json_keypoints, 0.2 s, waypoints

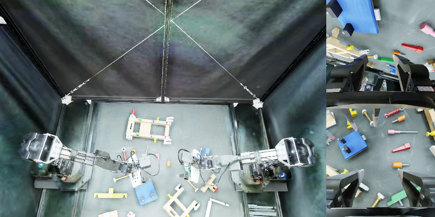R -4 -82 124, 0 71 -71, 98 -15 -15, 61. L -28 73 96, -2 -64 -76, 95 23 -22, 49. Camera -215 28 1236, 44 -2 -90, 1 -100 3
{"right": {"points": [-4.2, -167.2, 208.8, -43.4, -76.0, 130.0, 36.0, -88.4, 118.2]}, "left": {"points": [-25.8, 150.5, 187.4, 4.7, 81.1, 88.1, -61.0, 65.3, 103.1]}}

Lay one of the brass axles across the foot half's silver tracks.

{"right": {"points": [-4.2, -167.1, 208.9, -43.4, -75.9, 130.2, 36.0, -88.2, 118.4]}, "left": {"points": [-35.8, 172.6, 185.2, -13.5, 112.5, 80.9, -60.0, 100.3, 89.4]}}
